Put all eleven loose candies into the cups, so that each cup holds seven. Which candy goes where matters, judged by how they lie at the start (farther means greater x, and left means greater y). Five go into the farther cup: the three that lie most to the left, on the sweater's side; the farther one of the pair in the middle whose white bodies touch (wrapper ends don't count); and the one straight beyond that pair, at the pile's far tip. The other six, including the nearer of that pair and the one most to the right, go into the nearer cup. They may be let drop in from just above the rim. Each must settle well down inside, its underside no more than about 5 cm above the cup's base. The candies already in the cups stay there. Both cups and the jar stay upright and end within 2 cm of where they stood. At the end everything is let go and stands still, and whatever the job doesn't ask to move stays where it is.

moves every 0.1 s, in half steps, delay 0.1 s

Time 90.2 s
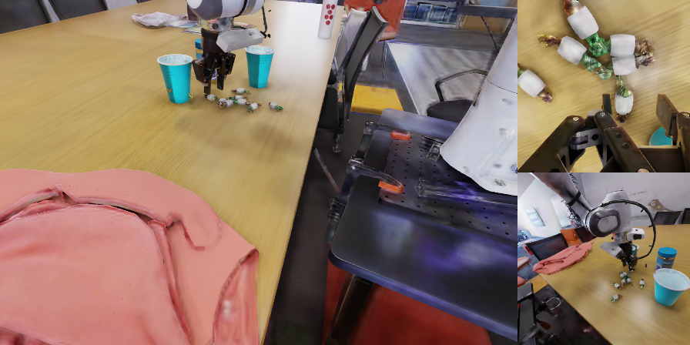C537 R466586458493599508435501424048e536448391

R481532527502498505500
R481532527502498505500
R483530527502498505500
R483530526503500508500
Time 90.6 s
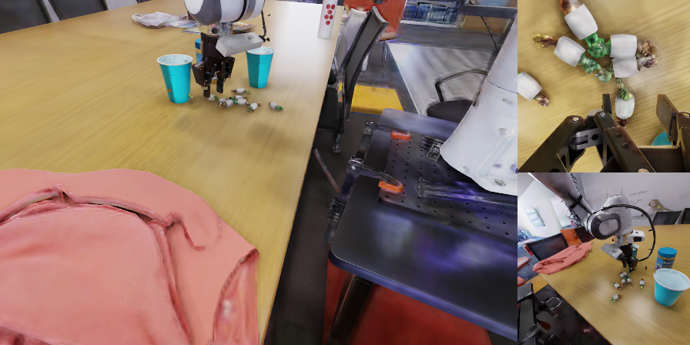C537 R466589458493599508435501424048e535450392

R483526526501500507500
R486522525501500507500
R486518525502498505500
R485516526502498505500
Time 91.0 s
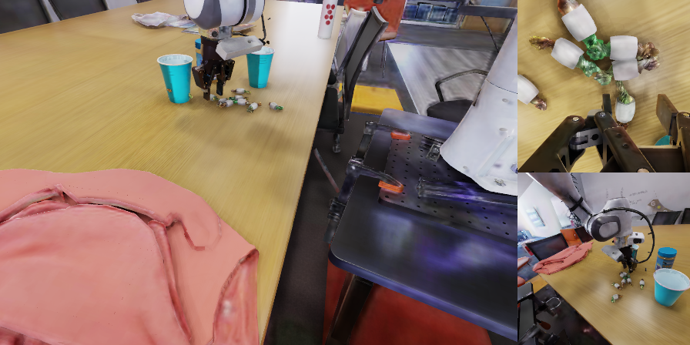C537 R465590458492599508435501424048e535451392

R485516526502498505500
R485516526502498505500
R487516523
R491512516
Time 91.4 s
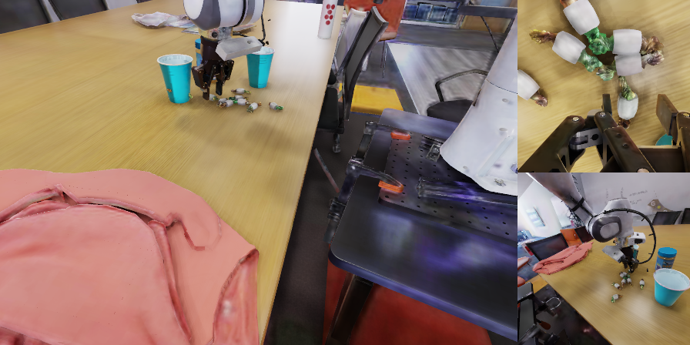C537 R465591460491599509435501424048e535452393

R493508508
R496502500
R497496497
R500494496
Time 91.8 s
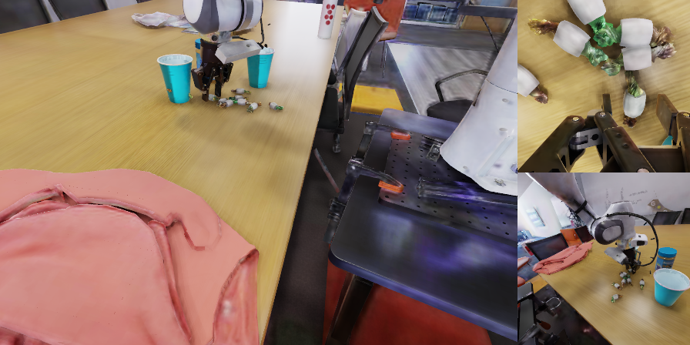C537 R463593462490599509435500424048e534454394

R503494497
R503496497
R505496498
R505496498
R505496498
R505496498
R505496498
R505496498
R505496498
R505496498
R505496498
R503498497
hold
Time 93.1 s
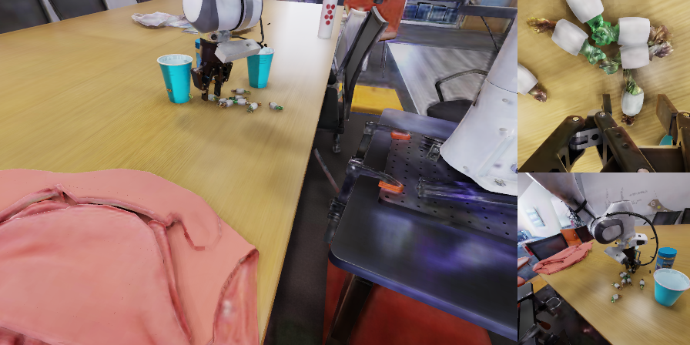C537 R463592462490599509435500424048e534454394

hold
hold
hold
hold
R500500500500500500460
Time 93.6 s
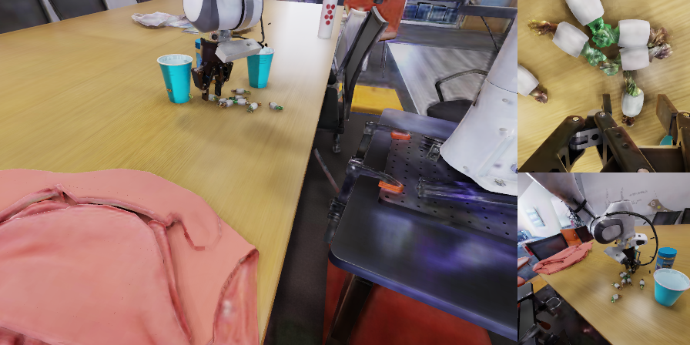C537 R464592462490599509435500424048e534454394

R500500500500500500460
R500500500500500500460
R500500500500500500466
R500500500500500500475
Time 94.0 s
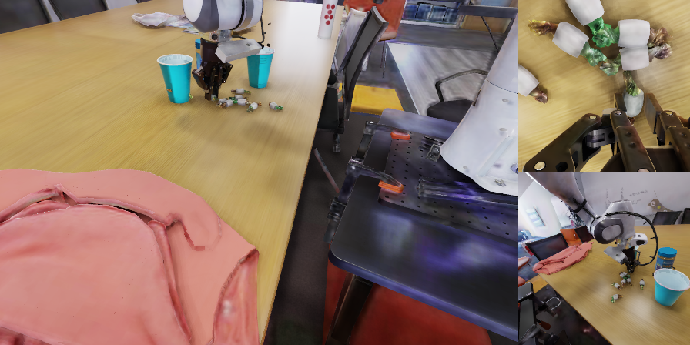C537 R464592462490599509435500424020e534454394

R500500500500500500485
R500500500500500500487
R500500500500500500487
R500500500500500500487
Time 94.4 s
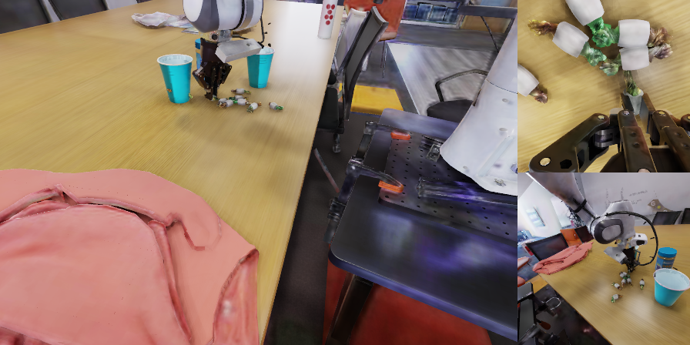C537 R464592462490599509435500424014e534454394

hold
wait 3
R510462497
R521424496
R531388493498498499490
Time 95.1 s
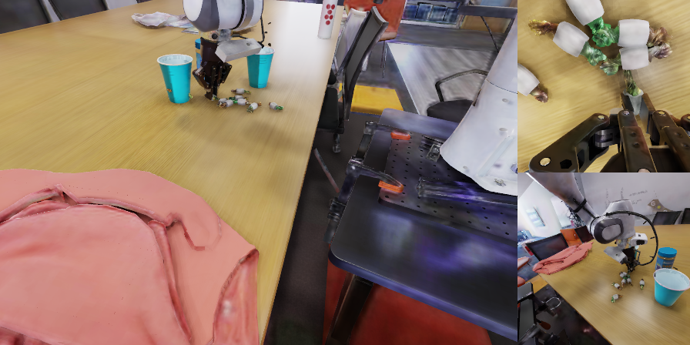C537 R464591462489599509435500424013e535452394

R539366488497494497489
R538356485498492495489
R538356485499492493489
R519366486499492493490
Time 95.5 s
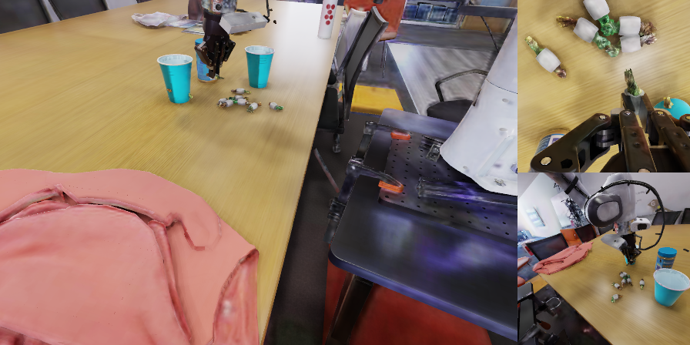C537 R466573462489599508436499423012e541441391

R498378488499492493490
R466414493499492493490
R442448499500494494490
R422486507501496492490
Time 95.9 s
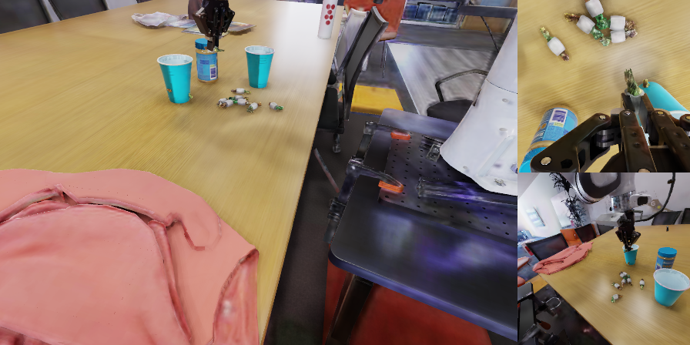C537 R465555459489599505440498420012e547432387

R409512513503498493490
R426524518503500493490
R425534520503500493490
R432536520503500493490
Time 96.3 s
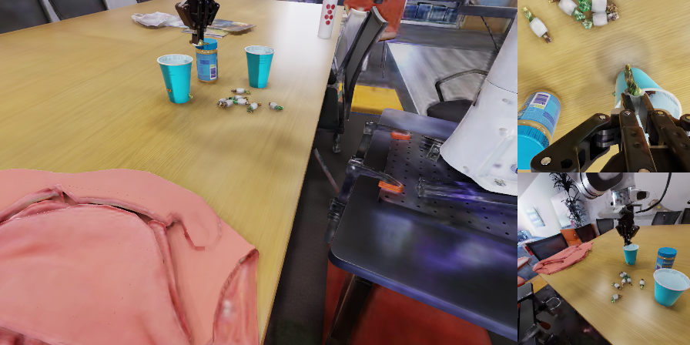C537 R456553457490599504442497419012e544435387

R432530520502500494490
R445524519504500495490
R451522519
R457520517504502495490
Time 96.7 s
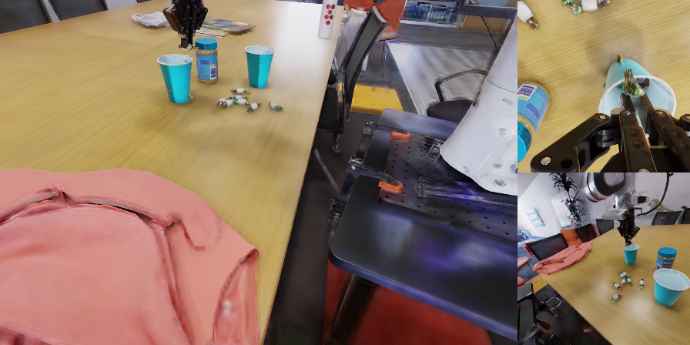C537 R449555457491600503443498418012e540441388

R459520516
R462518515
R464520516504500495490
R466520515
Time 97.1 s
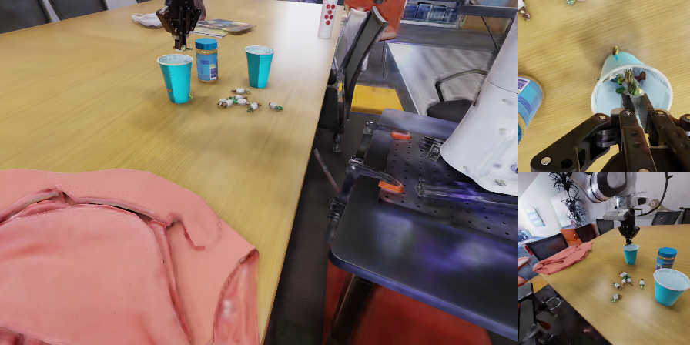C537 R445556457492600503443498418012e537444389

R466518515
R469518513
R475516514501502496537
R481516514501502496537
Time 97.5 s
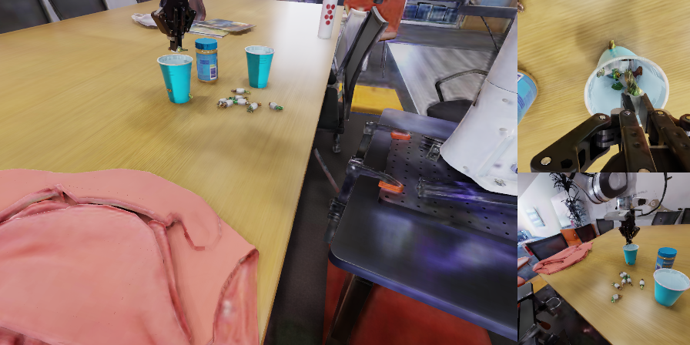C537 R442557457492600503444498417013e536447389

R486514514503502497536
R488512514503504497526
R490512515503504497517
R490510513501502496508
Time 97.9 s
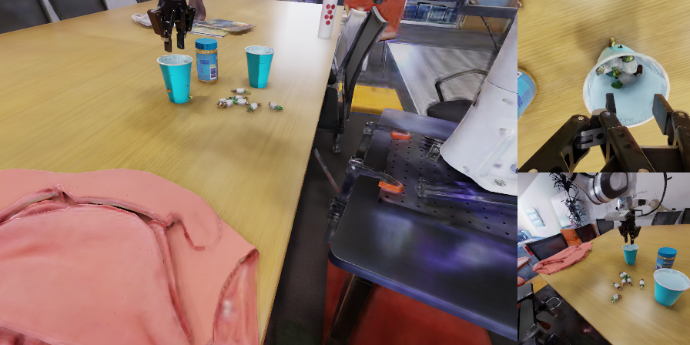C537 R441558458493600504444499417045e535448389

R492508510
R493504508
R496500505
hold
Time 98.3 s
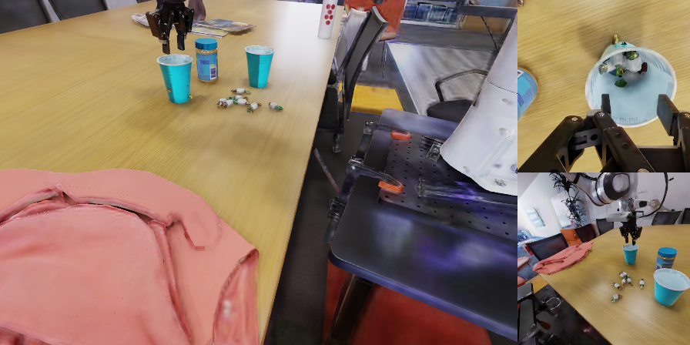C537 R440560459494600504443500418049e534451391

R501496496
R502496494
R504498495
R503498497
R503498497
R503498497
R503498497
R503498497
R503498497
R503498497
R503498497
R503498497
R503498497
R503498497
R503498497
R503498497
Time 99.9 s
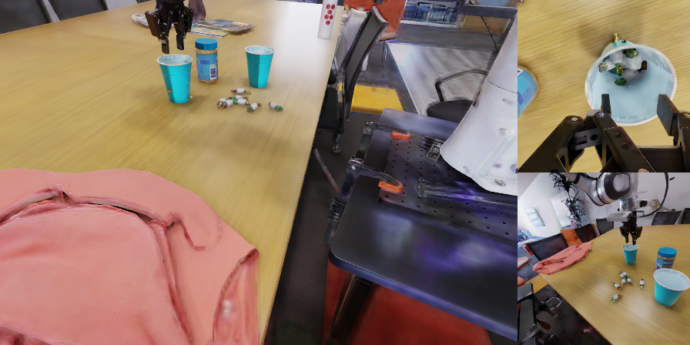C537 R439559459494600504443500418049e534451391

hold
hold
hold
hold
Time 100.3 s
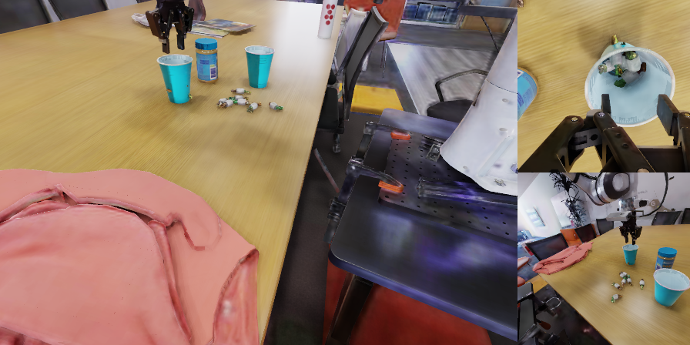C537 R440559459494600504443500418049e534450391

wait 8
R525496501
R552490499500496500500
R579490495
R595486493499492497500
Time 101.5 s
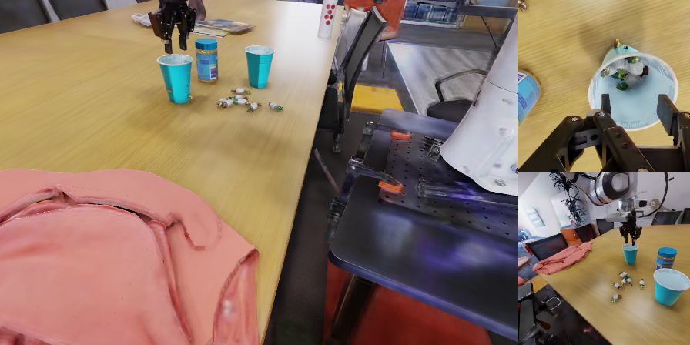C537 R443559459495600504443501418049e536448390

R604490488497492497500
R605494486496492499500
R603502485496492499500
R602510487496492499500
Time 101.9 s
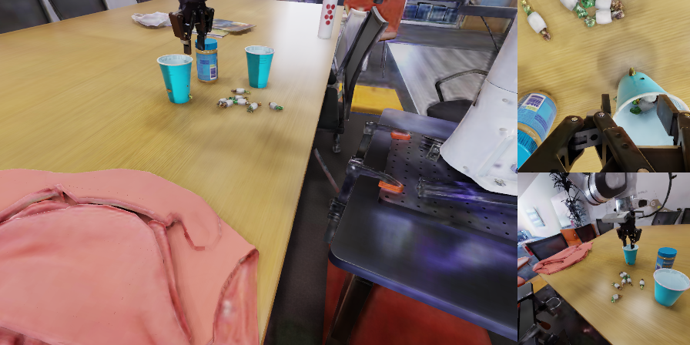C537 R456559458497600503446501416049e541440389

R600518488498490499500
R596522491498490499500
R592528491498490499500
R587532494498492499500
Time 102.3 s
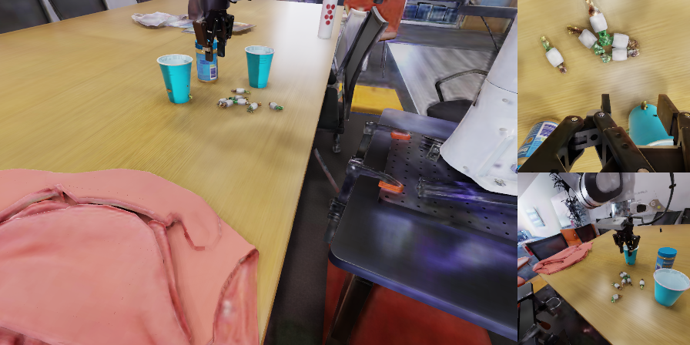C537 R470563456498600502449501414049e546434388

R579540495498492499500
R574544497498492499500
R565552498497492501500
R558558500497492501500
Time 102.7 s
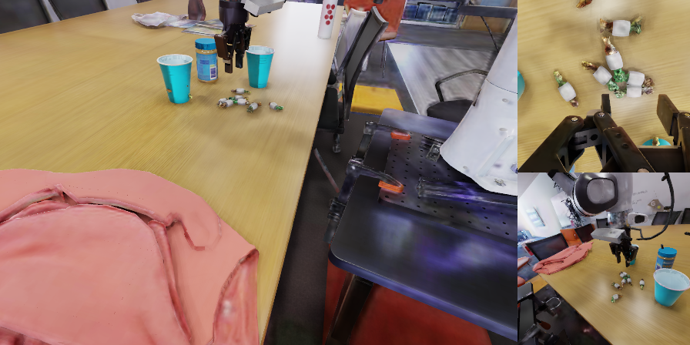C537 R483570455501600501452501412049e548432389

R538568502497494501500
R519572506
R501562509
R491560512
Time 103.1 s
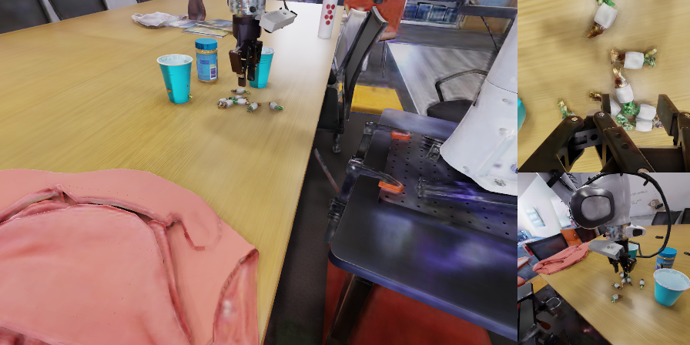C537 R490578454502600501454502411049e548433391

R487556512
R483550515498500506500
R483546517498500506500
R480540518498502506500
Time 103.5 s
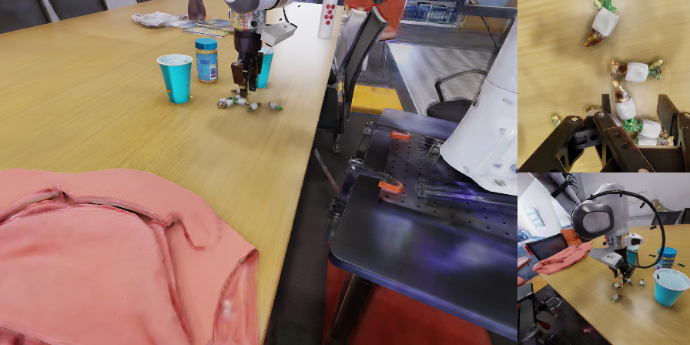C537 R492585453503600501455502411049e546437393

R479532520498502506500
R480528518498502506500
R480528518498502506500
R481528516497502507500
